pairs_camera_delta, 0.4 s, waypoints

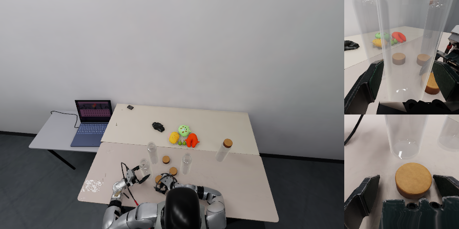R -83 411 958, -78 2 62, 45 -68 58, 81. L -156 329 914, 81 -43 40, 59 62 -52, 63. Camera 1017, 0 -64 -77

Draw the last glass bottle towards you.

R: position x=+42 y=-14 z=-29 rotation rx=+1.3 ry=+0.6 rz=+4.9 grip=+1 | L: grip=-41
